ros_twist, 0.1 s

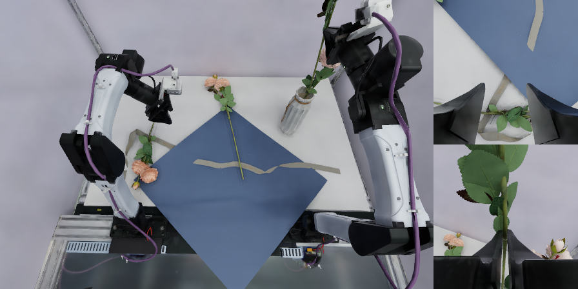R 402 -249 508, 93 29 21, 25 -95 20, 6. L 341 194 235, 3 -71 -70, -100 -7 2, 51. Camera -114 15 842, 49 2 -87, 3 -100 -1

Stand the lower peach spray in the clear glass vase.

right_twist: {linear: {x: 0.024, y: -0.014, z: -0.006}, angular: {x: 0.00, y: 0.00, z: 0.00}}
right_gripper: {position: 0.000}
left_twist: {linear: {x: 0.000, y: 0.000, z: 0.000}, angular: {x: 0.00, y: 0.00, z: 0.00}}
left_gripper: {position: 0.050}
